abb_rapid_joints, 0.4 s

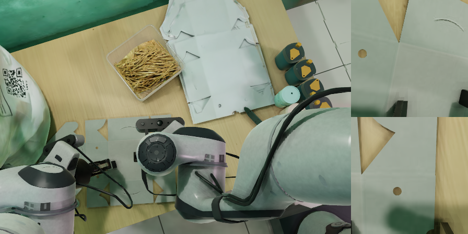R joints 15 29 28 -134 -33 157 83, 343 66 2, 1 1 -100, -22 -97 -1, 88. L joints -36 15 32 -154 -77 140 66, 359 213 16, 1 -52 -85, 2 -85 52, 0. Camera 316 32 869, 15 -4 -99, -28 -96 0
T_ROB_R: MoveAbsJ [15.2,28.7,27.8,-134.4,-33.2,157.0,83.5], vmax, fine, tool0;
T_ROB_R: g_MoveTo 87.6;
T_ROB_L: MoveAbsJ [-35.8,14.8,31.6,-153.5,-77.1,140.1,65.8], vmax, fine, tool0;
T_ROB_L: g_MoveTo 0.4;

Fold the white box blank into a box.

T_ROB_R: MoveAbsJ [16.5,30.6,28.0,-131.3,-32.7,155.1,83.8], vmax, fine, tool0;
T_ROB_R: g_MoveTo 87.4;
T_ROB_L: MoveAbsJ [-35.3,19.4,30.5,-151.2,-79.9,139.7,68.2], vmax, fine, tool0;
T_ROB_L: g_MoveTo 0.0;
